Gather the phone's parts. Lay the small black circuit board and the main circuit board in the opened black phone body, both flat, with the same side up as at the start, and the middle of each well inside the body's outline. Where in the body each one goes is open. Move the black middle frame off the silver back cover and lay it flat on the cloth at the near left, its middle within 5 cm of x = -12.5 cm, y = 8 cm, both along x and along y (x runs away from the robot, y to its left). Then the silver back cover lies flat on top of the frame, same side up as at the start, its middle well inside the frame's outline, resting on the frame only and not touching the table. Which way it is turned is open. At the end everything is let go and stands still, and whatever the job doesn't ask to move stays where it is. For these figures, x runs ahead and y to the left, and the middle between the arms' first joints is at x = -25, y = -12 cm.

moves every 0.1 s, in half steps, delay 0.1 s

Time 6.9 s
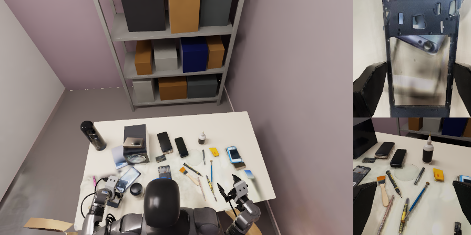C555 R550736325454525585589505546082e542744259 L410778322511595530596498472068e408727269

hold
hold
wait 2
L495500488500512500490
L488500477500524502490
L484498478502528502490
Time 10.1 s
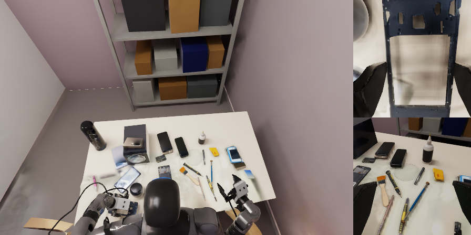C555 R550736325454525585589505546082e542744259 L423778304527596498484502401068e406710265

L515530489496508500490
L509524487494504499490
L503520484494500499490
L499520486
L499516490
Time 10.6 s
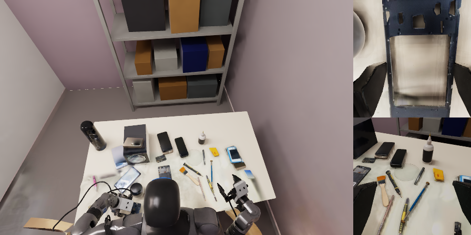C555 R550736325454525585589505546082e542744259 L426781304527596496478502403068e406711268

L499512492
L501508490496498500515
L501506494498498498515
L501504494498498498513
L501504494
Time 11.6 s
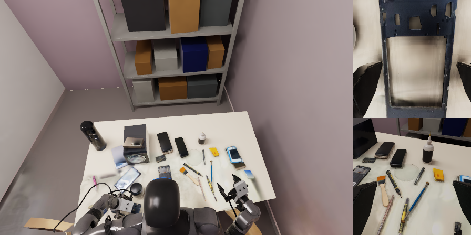C555 R550736325454525585589505546082e542744259 L425783303527596495479501402080e406712268

L504468504
L505462512
L505460514
L503462514
L503474510
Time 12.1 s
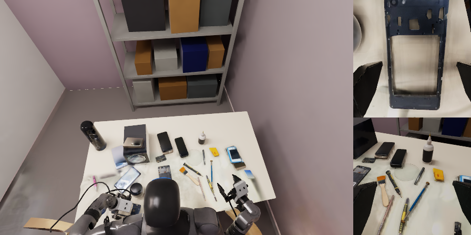C555 R550736325454525585589505546082e542744259 L425777302527596494479500402080e406709266

L503486508
L504494504
hold
hold
hold
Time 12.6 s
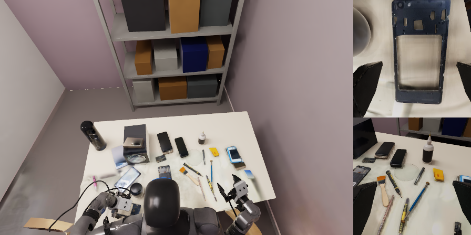C555 R550736325454525585589505546082e542744259 L425775303527596495478501402080e406709265

hold
hold
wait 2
L498500504500496500500e500502500
L494500518504486498500e500506502
L491502537509470495500e500512504
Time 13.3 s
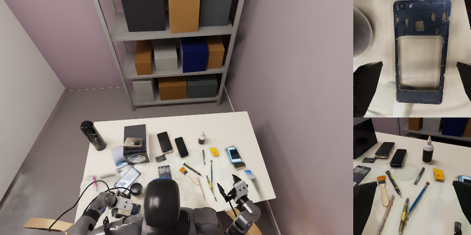C555 R550736325454525585589505546082e542744259 L426775304527596496480502402080e406709265

L483504555511454493500e499520506
L478504568511440489500e499526512
L473506572509432487500e499528516
L469508572506428482500e500530520
L468510569502426480500e500530524
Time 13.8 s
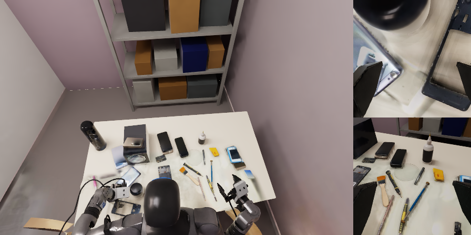C555 R550736325454525585589505546082e542744259 L422774318532593517517512402080e406714267

L468512563498428480500e501530528
L473514556494432479500e501526530
L478514546492438481500e503522532
L482512539490448483500e503516532
L487510529489458485500e503512528
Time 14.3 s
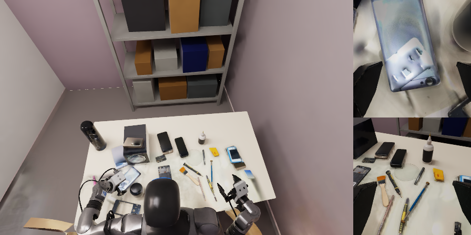C555 R550736325454525585589505546082e542744259 L418775333534588534563506422080e406720274

L492508521491468489500e502508524
L493508511493480493500e503504516
L493504505496490498500e501500508
L494500503
L494496503
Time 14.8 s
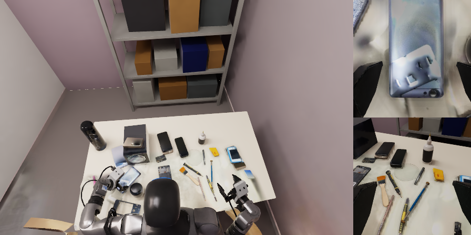C555 R550736325454525585589505546082e542744259 L417777336535587535575497434080e407722278

L493496505
L493496505
L493496505
L496496504
L498496502
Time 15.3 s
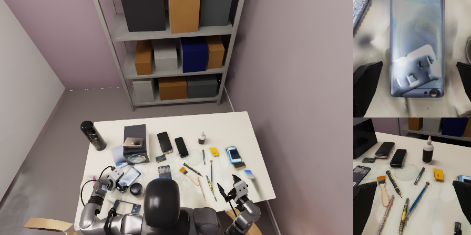C555 R550736325454525585589505546082e542744259 L417777337534587535576497435080e407722278

hold
hold
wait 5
L500512500
L500520500
L500530500
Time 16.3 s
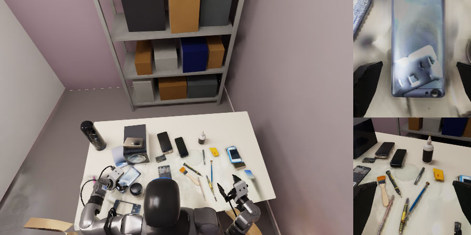C555 R550736325454525585589505546082e542744259 L416777337534587536576497435080e407722278

L500530500
L500522502
L500520502
L500520502
L502516500
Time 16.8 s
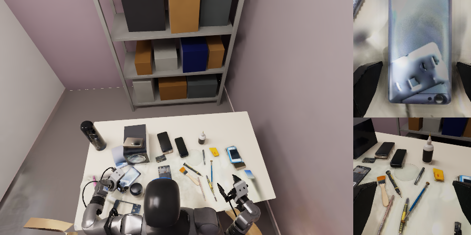C555 R550736325454525585589505546082e542744259 L416782337534587536576497435080e408725279

L502512500
L502508500
L504506500
L502504502
L504504500500500500460
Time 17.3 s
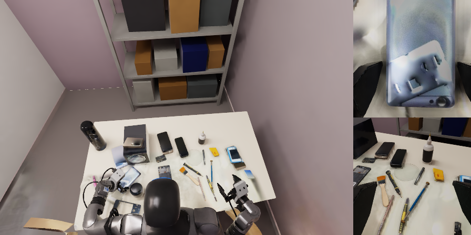C555 R550736325454525585589505546082e542744259 L416783337533587536576498435080e408726279

L504504500500500500460
L504502500500500500460
L504502498498500500460
L504502498498500500460
L502490496
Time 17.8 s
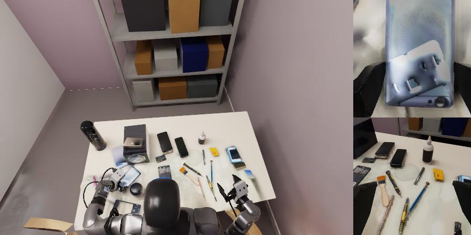C555 R550736325454525585589505546082e542744259 L416784337533587536576498435070e408726279

L500478496
L500468496
L500460500
L500462500
L500474502
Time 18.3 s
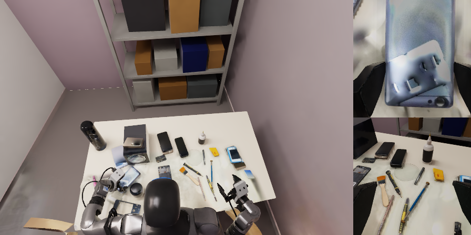C555 R550736325454525585589505546082e542744259 L416779336533588535576498435070e407723278

L502486504
L500492502
L498494502
L498494502
L496496502
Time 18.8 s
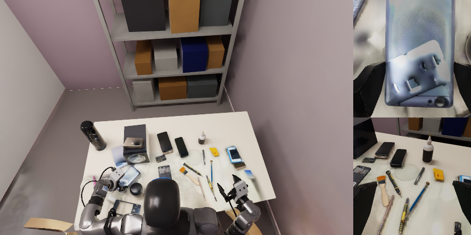C555 R550736325454525585589505546082e542744259 L417777336533588535576497435070e407722278

L498496502
hold
hold
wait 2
L488500497500504500490
L477500492500508500490
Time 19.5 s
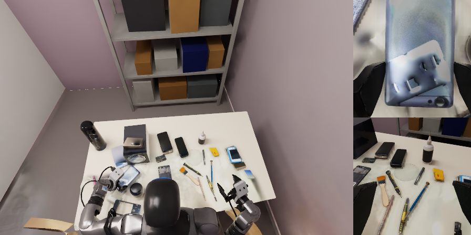C555 R550736325454525585589505546082e542744259 L416777336533587536576498435070e407721277

L467500489500510500490
L465502487500510502490
L475502492500506502490
L477502488500508502490
L475502484500512500490
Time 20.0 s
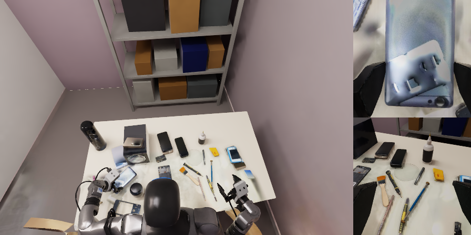C555 R550736325454525585589505546082e542744259 L411777334535587534572498431070e406720277

L470502479500514502490
L466502481500514502490
L475502484500510502490
L480502482500512502490
L482504476498516500490
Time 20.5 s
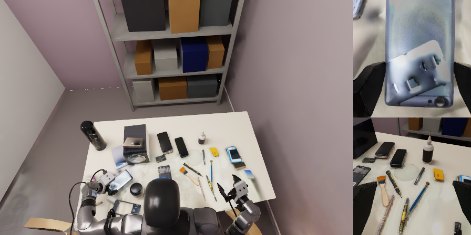C555 R550736325454525585589505546082e542744259 L406777331538587531566498425070e406720276

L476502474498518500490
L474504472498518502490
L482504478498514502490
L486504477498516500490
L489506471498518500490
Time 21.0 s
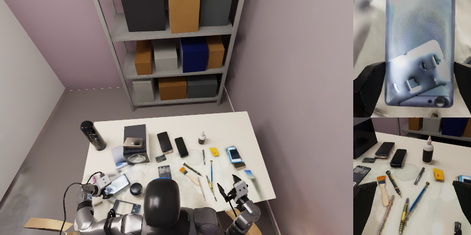C555 R550736325454525585589505546082e542744259 L402776327541587527557499418070e406721276

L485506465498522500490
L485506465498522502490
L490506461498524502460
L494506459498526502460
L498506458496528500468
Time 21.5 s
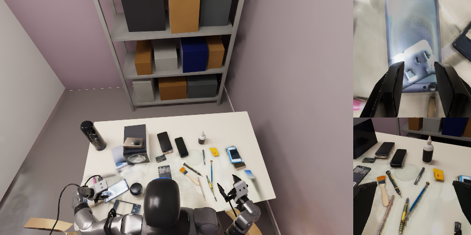C555 R550736325454525585589505546082e542744259 L399776321544587521543499410026e407722277

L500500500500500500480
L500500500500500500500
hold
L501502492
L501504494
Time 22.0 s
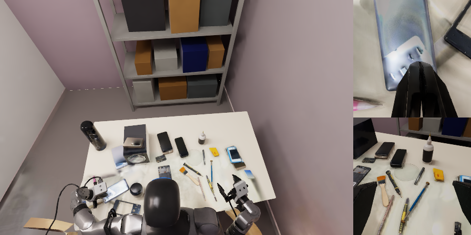C555 R550736325454525585589505546082e542744259 L399776319545587518537500407000e407722277

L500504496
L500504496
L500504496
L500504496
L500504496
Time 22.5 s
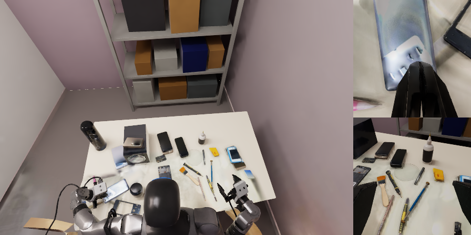C555 R550736325454525585589505546082e542744259 L399776319545587518537500407000e407722277

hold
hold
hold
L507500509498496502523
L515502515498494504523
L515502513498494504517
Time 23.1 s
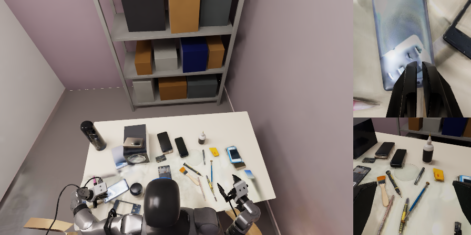C555 R550736325454525585589505546082e542744259 L400777319545588517539499408012e407722277

L513500515498494504527
L510500517498494504525
L511500515498494504514
L511500515497494506525
L509498515497494506524
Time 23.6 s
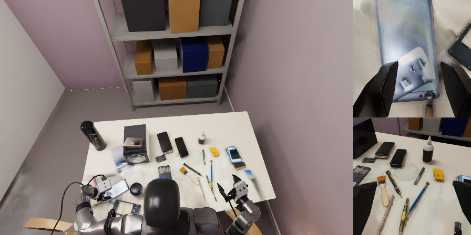C555 R550736325454525585589505546082e542744259 L403777322542589517542498409050e406721276

L511500513498494504514
L509500511498494504500
L507498513500496504513
L507496513500496504513
L505498512500496504508
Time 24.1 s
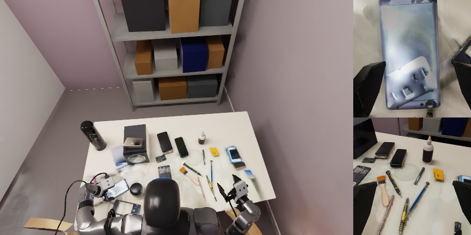C555 R550736325454525585589505546082e542744259 L405778324539590517546497411077e406720276

L505498511
L503498510500496504500
L503498508
L501498508
L501496510500498504500
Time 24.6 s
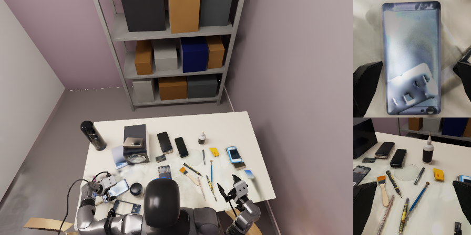C555 R550736325454525585589505546082e542744259 L406778325538591517548496412080e406719277

L501498510
L503498508
L503498508500498504500
L503500508
L503500508500498504500
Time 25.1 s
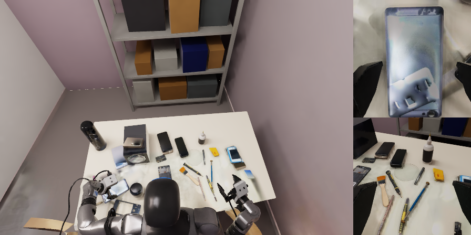C555 R550736325454525585589505546082e542744259 L407778327537591516549496413080e406719278

L503500508
L503500508500498504500
L501498508
L499498506
L500498504
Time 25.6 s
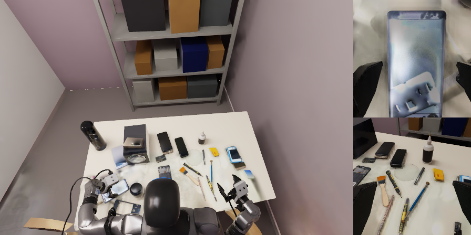C555 R550736325454525585589505546082e542744259 L408778328536592516551495414080e406720278

L500498504
L500498504
L500498504
L500498504
L500498504
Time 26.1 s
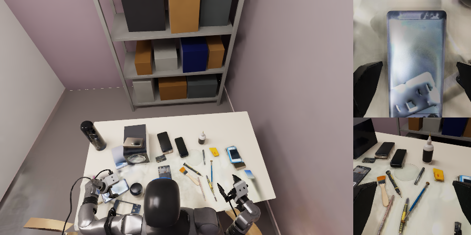C555 R550736325454525585589505546082e542744259 L408778328535592516551496414080e406720278

hold
hold
hold
L500506498
L498514496
L498522496
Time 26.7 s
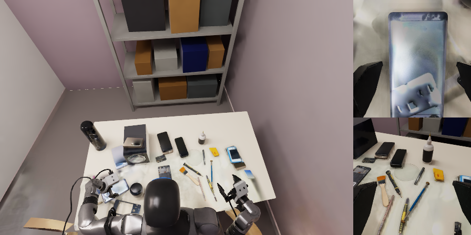C555 R550736325454525585589505546082e542744259 L409778328535592517551497414080e406720279

L498528496
L498522496
L498520496
L496520496
L498518496
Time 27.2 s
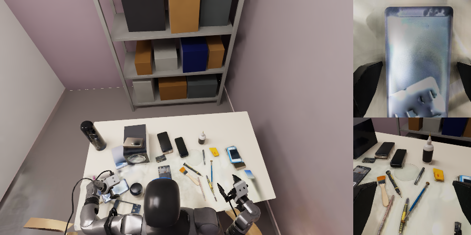C555 R550736325454525585589505546082e542744259 L409783328535592517551497414080e407723279

L498512496
L498508496
L498508496
L501508494
L501508492498500500460
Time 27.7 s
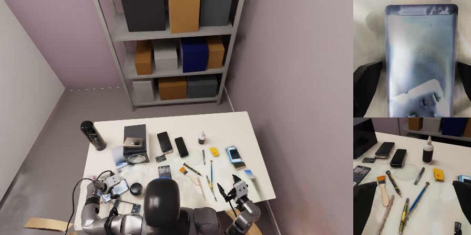C555 R550736325454525585589505546082e542744259 L408784329535592518551498414080e408724279

L501506492496500500460
L501506492496500500460
L501506492496500500460
L501506492496500500460
L501494490
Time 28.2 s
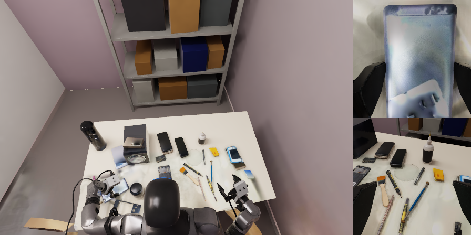C555 R550736325454525585589505546082e542744259 L408784329534592518551498414070e407724279

L501482490
L501470490
L502460500
L501456510506500499490
L503468512506500499490
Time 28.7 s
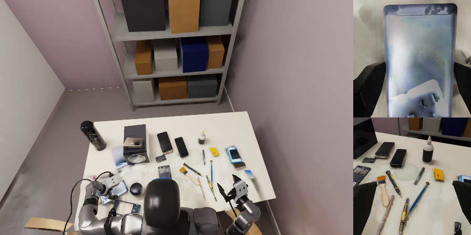C555 R550736325454525585589505546082e542744259 L408781326534593514551495414070e407721278

L503482510
L501488510
L497488510
L497488510
L497488510
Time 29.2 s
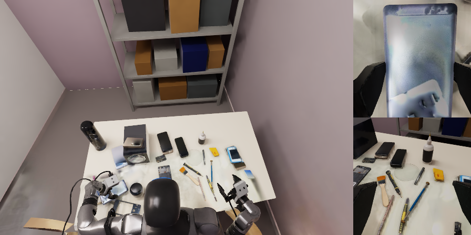C555 R550736325454525585589505546082e542744259 L408779326535593515551495414070e406719277

L499492508
L499496506
hold
hold
hold
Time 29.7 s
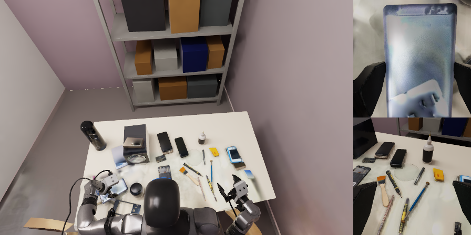C555 R550736325454525585589505546082e542744259 L408778327535592517551497414070e406718277

hold
L499500488500508500490
L500500476500514500490
L499500466500520500490
L501498470502520500490
L503496472502520500490
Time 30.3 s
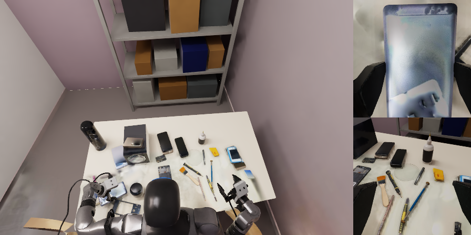C555 R550736325454525585589505546082e542744259 L408778322535593513544496410070e406717276

L505496470502520500490
L507498470502522498490
L509498473502522498490
L511498473502520498490
L511498469502520500490
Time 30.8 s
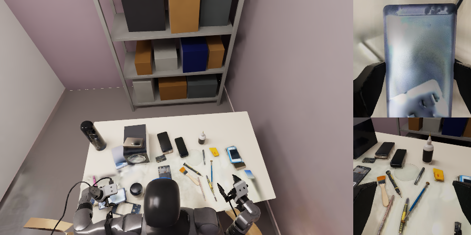C555 R550736325454525585589505546082e542744259 L408778315537593508529496404070e405713273

L517498469502522500490
L518498476502522498490
L522498478502520498490
L522502476502520498490
L523502472500522500490
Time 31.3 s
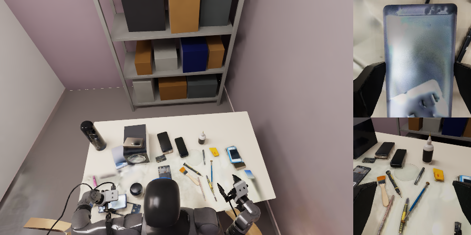C555 R550736325454525585589505546082e542744259 L411777308537593502513497401070e406707273

L524500476502520500490
L526500476500520500490
L533498487502520498490e506478523
L535498493504516496490
L528504476498514498490e494522457
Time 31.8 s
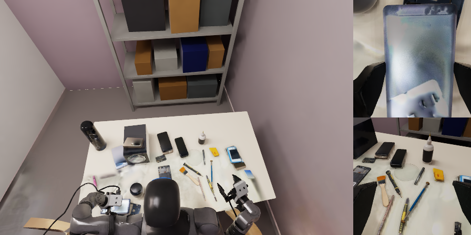C555 R550736325454525585589505546082e542744259 L417777306536593498496499400070e407701277

L519510468494504497490e486538432
L519524447484504499490e484548436
L511542405464506503490e490536453
L513542407466504501490e492534457
L515534419472506501490e491532461
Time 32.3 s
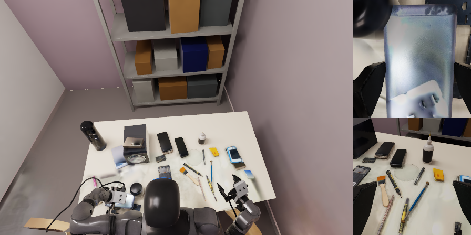C555 R550736325454525585589505546082e542744259 L422774311537593503487509401070e407700277

L514528431476504502490e493528465
L513530429474504502490e493526469
L511538419468504501490e494524477
L510530435474506500490e495514491
L510516475490506501490e496508502
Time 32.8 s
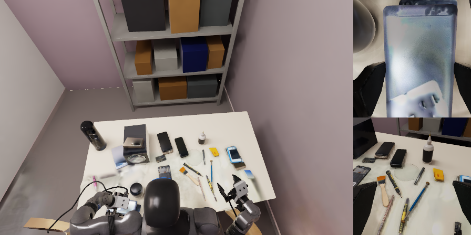C555 R550736325454525585589505546082e542744259 L425776304536593495483501401070e407701275

L509512487494506501490e497504508
L509512489496506502490e499502512
L507512489496506500490e503498516
L507510489496504500490
L507510491496504500490
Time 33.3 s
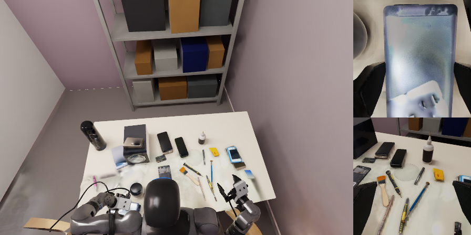C555 R550736325454525585589505546082e542744259 L427778303536593492480499402070e407701277

L507510491496504502490e508490527
L507510489494506501490e509490529
L507510489496504502490e509490529
L505508488496504502490e510490527
L505510488e511490529
